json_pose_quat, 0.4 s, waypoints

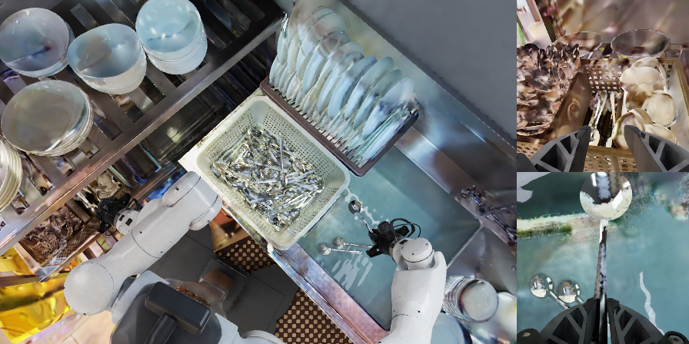R 443 -412 205, 21 33 -92, 86 -51 1, 10. L 122 452 187, 0 83 -55, 99 -9 -12, 29. Camera 233 -88 1367, 19 9 -98, 45 -89 0
{"right": {"position": [0.443, -0.412, 0.205], "rotation": [0.094, -0.851, -0.485, -0.174], "gripper": 0.010}, "left": {"position": [0.122, 0.452, 0.187], "rotation": [0.358, -0.669, -0.572, -0.310], "gripper": 0.029}}

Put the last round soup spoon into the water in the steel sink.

{"right": {"position": [0.443, -0.421, 0.069], "rotation": [0.096, -0.852, -0.487, -0.167], "gripper": 0.000}, "left": {"position": [0.203, 0.340, 0.231], "rotation": [0.318, -0.720, -0.550, -0.279], "gripper": 0.038}}
